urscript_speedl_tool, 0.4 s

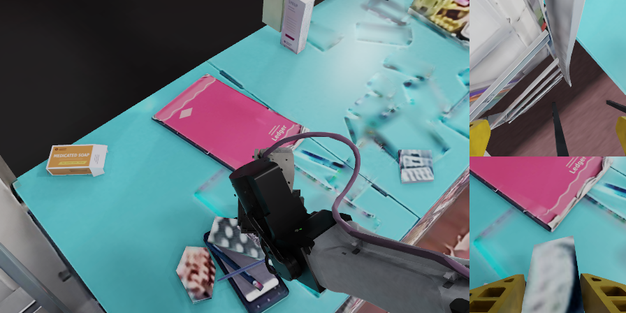R 51 607 380, -5 66 75, 100 4 3, 41. L -397 391 179, -2 90 43, 100 -1 6, 94. Camera 698, 0 79 61, 100 0 0

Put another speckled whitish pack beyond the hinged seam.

speedl(in_tool([0.052, 0.090, 0.050, -0.03, -0.06, -0.01]), a=5) # right
rq_move(161) # right
speedl(in_tool([0.000, 0.000, 0.000, 0.00, 0.00, 0.00]), a=5) # left
rq_move(0) # left
